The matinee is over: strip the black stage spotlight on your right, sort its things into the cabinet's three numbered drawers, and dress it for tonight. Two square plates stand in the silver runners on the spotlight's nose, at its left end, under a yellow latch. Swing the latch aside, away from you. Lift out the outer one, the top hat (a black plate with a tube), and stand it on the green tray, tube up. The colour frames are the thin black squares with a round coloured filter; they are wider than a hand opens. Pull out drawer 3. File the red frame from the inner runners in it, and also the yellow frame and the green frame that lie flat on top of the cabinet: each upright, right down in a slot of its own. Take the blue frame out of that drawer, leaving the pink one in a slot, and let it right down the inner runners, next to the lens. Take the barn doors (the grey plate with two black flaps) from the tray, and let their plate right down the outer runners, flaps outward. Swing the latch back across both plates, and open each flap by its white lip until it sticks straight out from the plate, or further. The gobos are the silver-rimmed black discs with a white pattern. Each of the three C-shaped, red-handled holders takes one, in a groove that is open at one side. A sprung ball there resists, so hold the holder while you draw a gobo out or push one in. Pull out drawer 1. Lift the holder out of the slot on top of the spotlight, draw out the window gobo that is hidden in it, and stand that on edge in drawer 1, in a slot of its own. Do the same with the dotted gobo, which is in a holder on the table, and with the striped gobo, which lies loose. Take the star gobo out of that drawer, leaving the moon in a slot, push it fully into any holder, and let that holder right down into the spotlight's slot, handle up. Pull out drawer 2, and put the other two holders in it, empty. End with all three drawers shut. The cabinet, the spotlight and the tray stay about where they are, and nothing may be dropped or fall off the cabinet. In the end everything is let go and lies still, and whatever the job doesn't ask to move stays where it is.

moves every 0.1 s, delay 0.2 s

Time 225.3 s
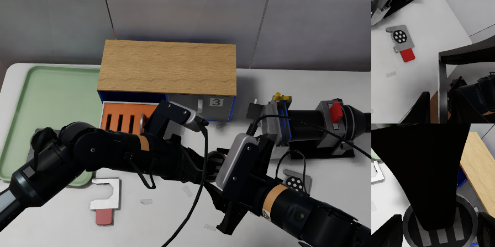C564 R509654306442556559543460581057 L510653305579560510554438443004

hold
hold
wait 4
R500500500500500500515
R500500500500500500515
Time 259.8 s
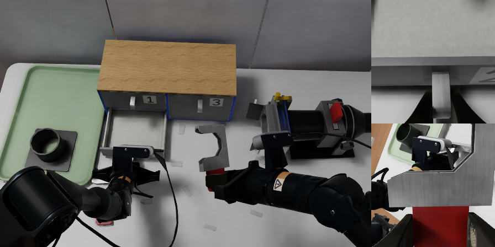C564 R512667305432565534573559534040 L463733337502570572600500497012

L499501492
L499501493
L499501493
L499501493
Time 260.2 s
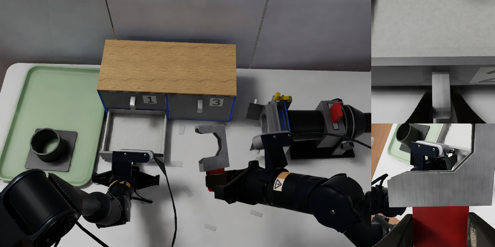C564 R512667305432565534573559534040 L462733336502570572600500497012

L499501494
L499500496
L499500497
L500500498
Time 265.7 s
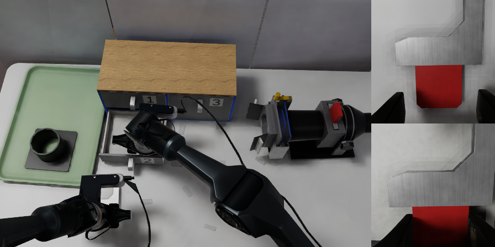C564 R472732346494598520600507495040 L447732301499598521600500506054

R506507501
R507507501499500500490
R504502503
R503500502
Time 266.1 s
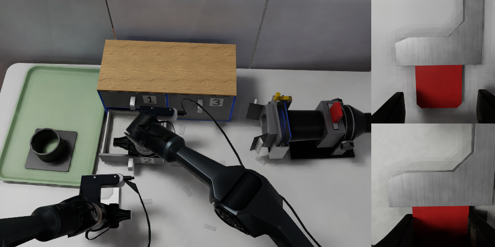C564 R473734346495598519600506496040 L447732301499598521600500506054

R503499501
R502499501
R502499501
hold
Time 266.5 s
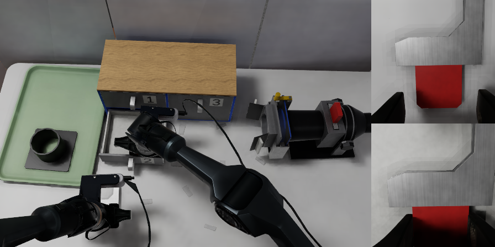C564 R473734346495598519600506495040 L447732301499598521600500506054

hold
hold
hold
hold
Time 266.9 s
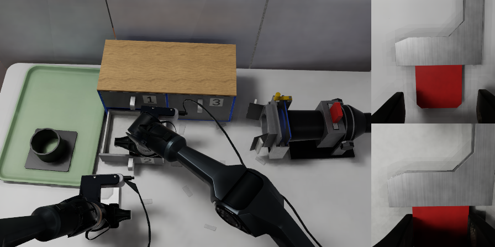C564 R473734346495598519600506496040 L447732301499598521600500506054

hold
R501500500500500499514 L499504501
R501500500500500499510 L498509501
R501500500500500499508 L498513502
L499516502
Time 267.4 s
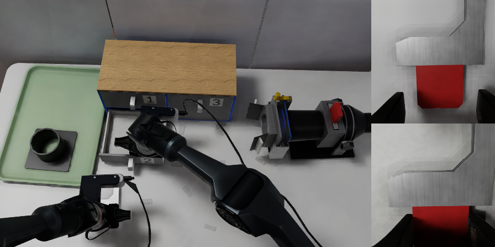C564 R473734346494598519600507495049 L447733301498598521600501506054

R499490500501500500500 L499514503
R498480500502500501500 L498511504
R497469500503500502500 L498507504
R496462501503501503500 L498504504
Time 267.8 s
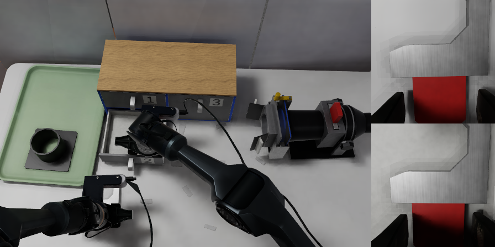C564 R473732346494598519600507495049 L447738303498598521600501505054

R498468500502500502500 L499502503
R501477497 L500501502
R518484489499495497500 L501500502
R534487483497491495500 L501500502
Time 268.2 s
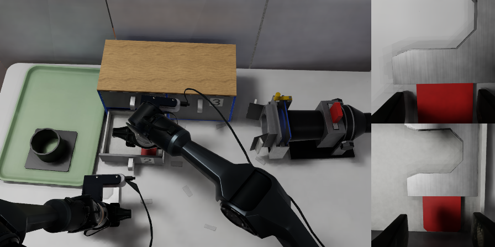C564 R473721347492597522599510494049 L446739303497598521600502505054

R551486476496487494500
R561484474496486495500
R565483473498485498500 L501500501500500500460
R565482472500485500500 L501500500500500500460
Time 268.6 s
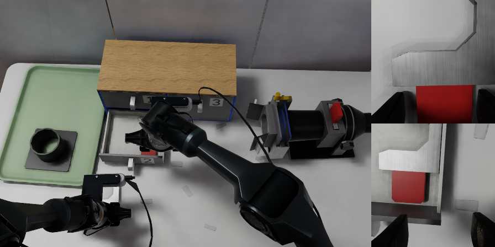C564 R488714340496598517600503506049 L446739303498598521600501506054

R564483471502484501500 L500500500500500500460
R563484470503484501500 L500500500500500500461
R563485470505485502500 L500500499500500500461
R563485469507485502500 L500500499500500500461
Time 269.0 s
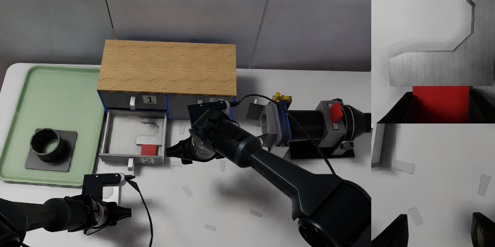C564 R512706330494598517597502523049 L446739304498598521600501506039

R562486470510486502500
R561486471511487502500
R546490478509490502500
R531494484507492501500
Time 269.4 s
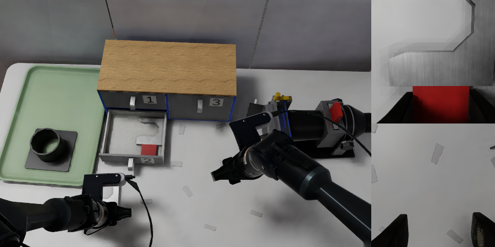C564 R534700319490596526593500537049 L446739304498598521600501506039

R513499492504495501500
R504502497502498501500
R499503499
R497503500
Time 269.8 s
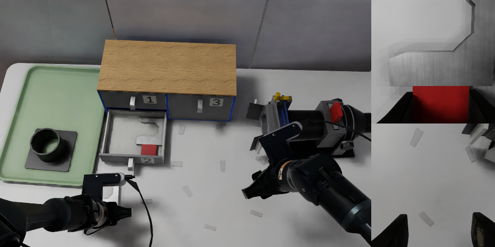C564 R543697315487594531590498543049 L446739304498598521600501506039

R497503500
R497503500
R498503499
R499503499
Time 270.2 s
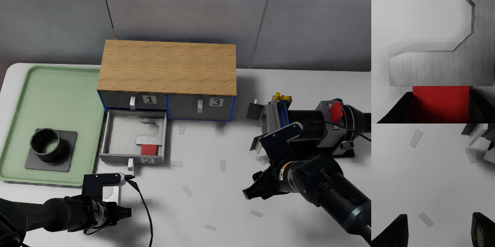C564 R542697316487594531590498543049 L446739304498598521600501506039

R499502499
hold
hold
L500499491
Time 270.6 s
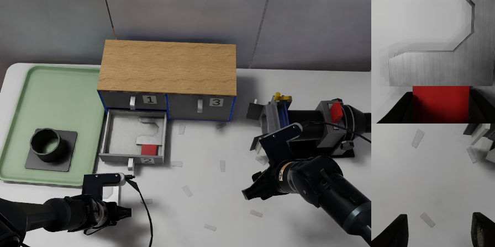C564 R542698315486594531590499543049 L446739304498598521600501506039

L501498483
L501495477
L502492476
L502486484
L500482490
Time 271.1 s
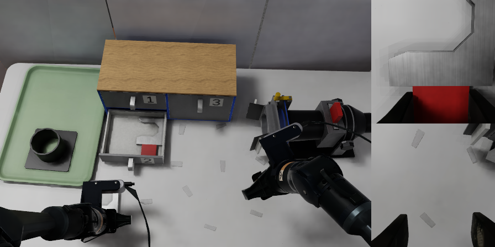C564 R542698315486594531590499543049 L447738298499598521600500505039

L500483498
L501487503
L506481523502502501490
L510473541504502501490
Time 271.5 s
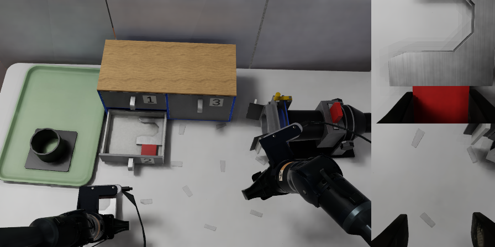C564 R542698315486594531590499543049 L446733295498598521600501506039

L511465559505502501490
L510462568504503501490
L508471574500504501490
L508481576497506500490
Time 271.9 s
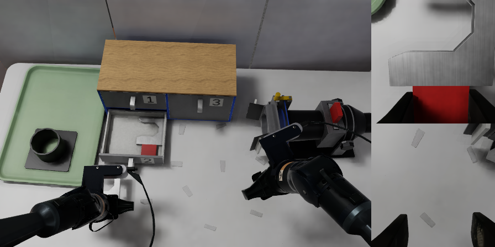C564 R542698315486594531590499543049 L450724312497596526600501505039

L507489568496506499490
L507493560497507499490
L505498549498505499490
L504501544499503499490
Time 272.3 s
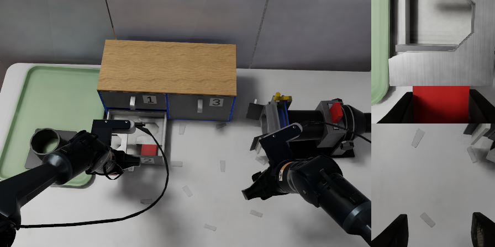C564 R542698315486594531590499543049 L452720335498597523600502499039

L503502534
L503501527
L503499517
L503497510
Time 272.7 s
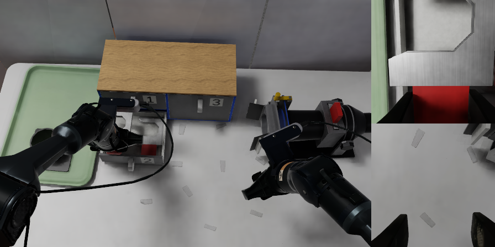C564 R542698315486594531590499543049 L453722346499598521600502497039

L503496505
L503496504
L503496504
L503496504
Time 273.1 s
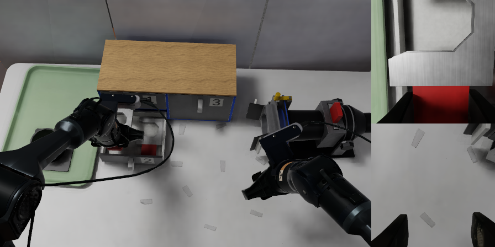C564 R542698315486594531590499543049 L453722348499598521600502497039

L502497503
L501498502
hold
hold
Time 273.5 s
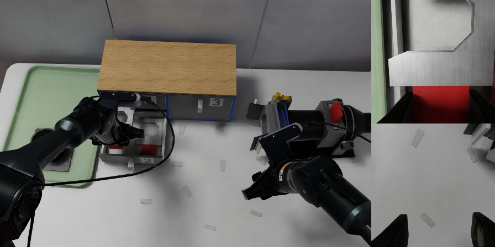C564 R542698315486594531590499543049 L453722348500598521600501497039

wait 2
L500503500
L501506499
L501508499
L501509500
L500511499
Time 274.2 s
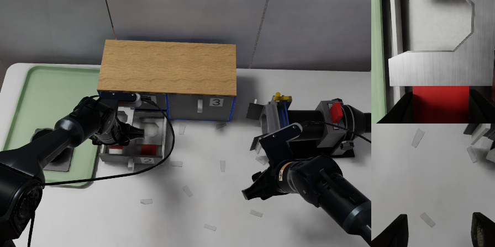C564 R542698315486594531590499543049 L453722349500598521600501497039

L500512498
L500512498
L500512499
L500512499
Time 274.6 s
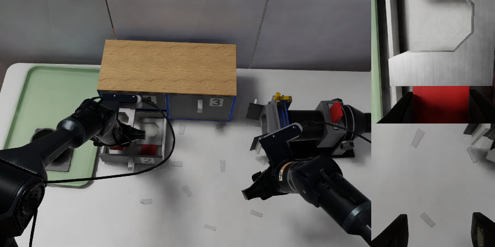C564 R542698315486594531590499543049 L454725349500598521600501496039

L500512499
L499512498
L499512499
L499512499
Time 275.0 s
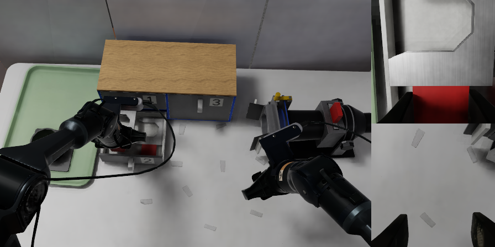C564 R542698315486594531590499543049 L454728349501598521600500496039

L499512499
L499512498
L499512498
L499511499
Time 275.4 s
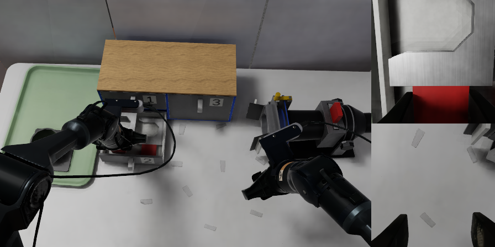C564 R542698315486594531590499543049 L454731349501598521600500497039

L499511499
L499511499
L499510498
L498508498
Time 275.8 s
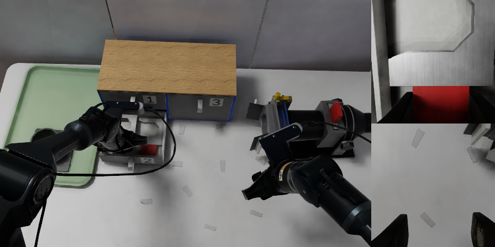C564 R542698315486594531590499543049 L454734349501598521600500497039

L498505498
L499504498
L499503498
L498503498
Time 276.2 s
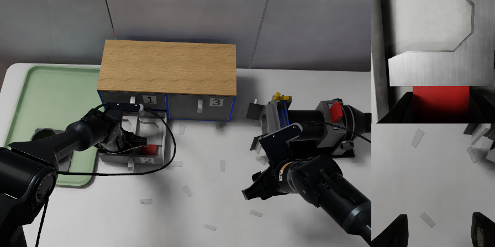C564 R542698315486594531590499543049 L454735349501598521600500497039

L498503498
L499502498
hold
hold
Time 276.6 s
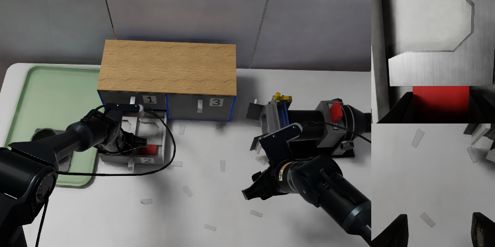C564 R542698315486594531590499543049 L454735348500598521600500497039

hold
hold
L500500500500499500514
L500500500499499500510
L500500500499500500508
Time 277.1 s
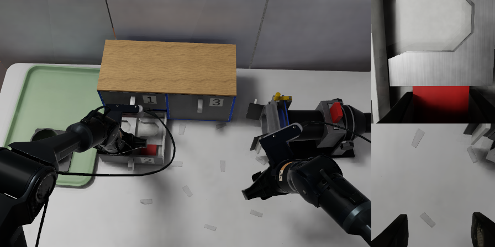C564 R542698315486594531590499543049 L453736348500598521600501497040

hold
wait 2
L500489500
L500479499
L500468499
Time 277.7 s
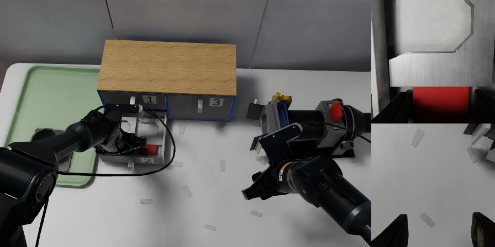C564 R542698315486594531590499543049 L453735349500598521600501497049

L501460500501499500500
L501467500
L501475499
L502487498
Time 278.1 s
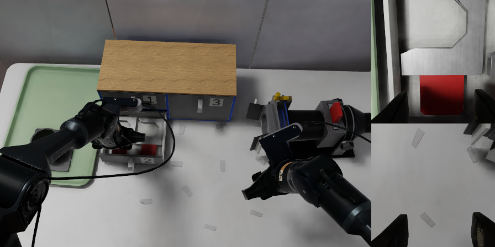C564 R542698315486594531590499543049 L453725349499598521600502498049

L503493497500500499500
L507494487506502492490
L512493477511505485490
L516498465519505481478
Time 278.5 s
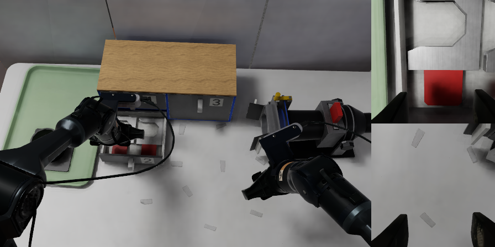C564 R542698315486594531590499543049 L453722348500598522600500498044

L519503459525504480483
L516510460528500488477
L515514463529498496484
L510518474527493508484
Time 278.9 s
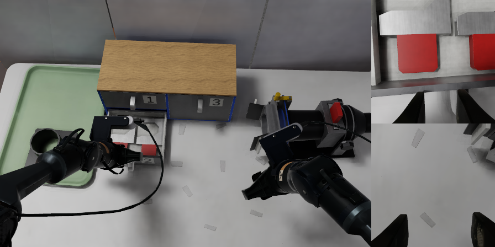C564 R542698315486594531590499543049 L459724333522589541598480490016

L505521482526488515492
L500520493520489516500
L497515500515491513500
L496506516509495508500
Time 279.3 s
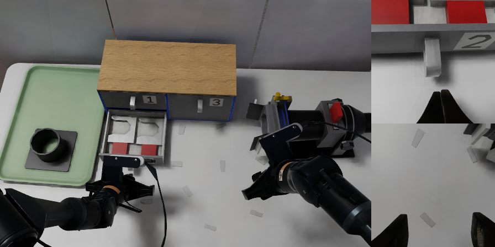C564 R542698315486594531590499543049 L463732325510576564600493493000

L498500529505497504500
L500497540503499501500
L499497545
L500497549
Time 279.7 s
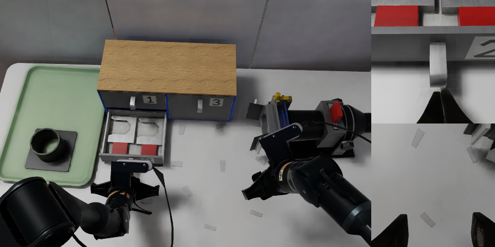C564 R542698315486594531590499543049 L463734332502572569600499498000

L500497550502501502500
L500496550502501502500
L500496550
L500496547
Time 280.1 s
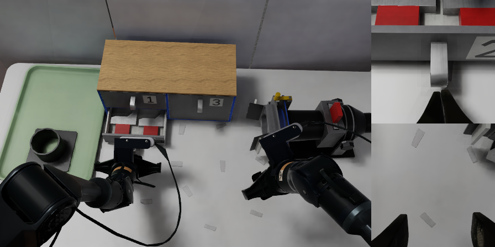C564 R542698315486594531590499543049 L463734347502572569600499498000

L500496543
L500496534
L500497526
L500497517
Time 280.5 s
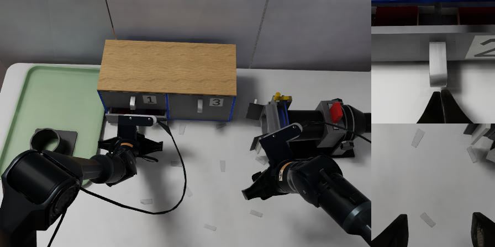C564 R542698315486594531590499543049 L464734361503572569600499497000

L500497512
L499497508
L499497506
L499496506
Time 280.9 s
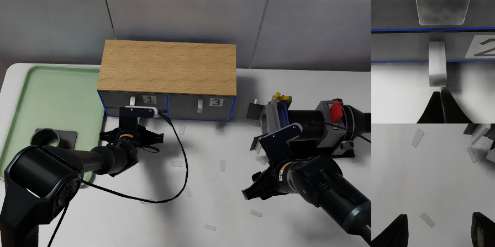C564 R542698315486594531590499543049 L464734364503572569600499496000

L498495506503499500500
L498495506503499500500
L498495505
L498495505
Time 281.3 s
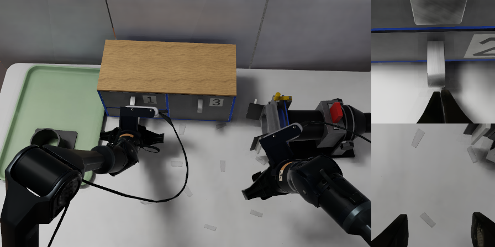C564 R542698315486594531590499543049 L464734364503572569600500496000

L498495505
L498495505
L498496504
L498495504
